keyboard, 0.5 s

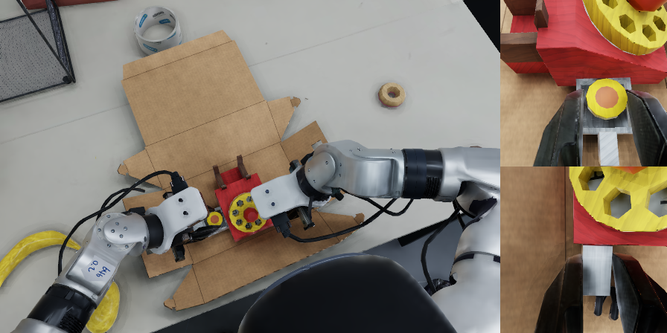R 51 658 172, -39 91 -16, -39 -1 92, 16. L -59 643 157, 71 63 32, 40 2 -92, 25. Camera 674, 0 93 36, 100 0 0

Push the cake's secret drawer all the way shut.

R> x16 L> z32
